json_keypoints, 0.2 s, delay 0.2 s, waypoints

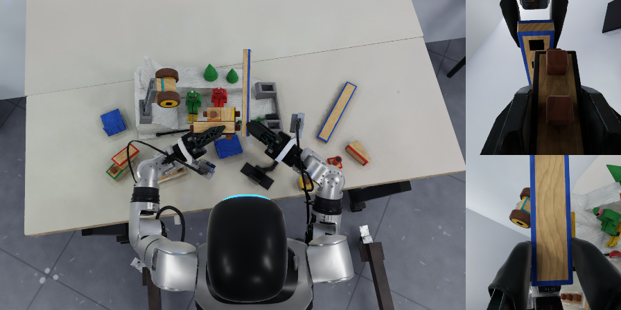R 310 -18 173, 63 77 12, 42 -21 -88, 31. L 314 47 147, 39 -87 29, 41 -12 -90, 31. Camera -32 36 1013, 31 -1 -95, -4 -100 0
{"right": {"points": [235.2, -110.3, 158.6, 299.6, -12.7, 195.5, 321.2, -23.3, 150.3]}, "left": {"points": [267.3, 152.2, 111.7, 324.6, 44.4, 123.5, 303.6, 50.5, 169.9]}}

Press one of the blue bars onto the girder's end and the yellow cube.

{"right": {"points": [244.8, -97.6, 150.0, 306.5, 0.9, 185.4, 323.8, -5.3, 152.4]}, "left": {"points": [266.3, 147.8, 113.0, 316.7, 39.4, 134.1, 301.4, 45.1, 167.4]}}
